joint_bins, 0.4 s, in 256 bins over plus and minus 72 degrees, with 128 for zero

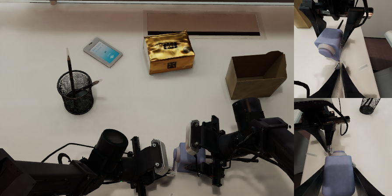R joints 11 107 66 -36 -45 -72, 337 -115 54, 0 72 -69, 100 -3 -3, 57. L joints -38 112 49 27 35 25, 297 -56 32, 15 -86 -48, -98 -18 2, 5. Camera 27 4 866, 50 0 -87, 5 -100 3

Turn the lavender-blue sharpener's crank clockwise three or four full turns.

128 128 128 128 128 128 130 130 132 132 127 130 130 13
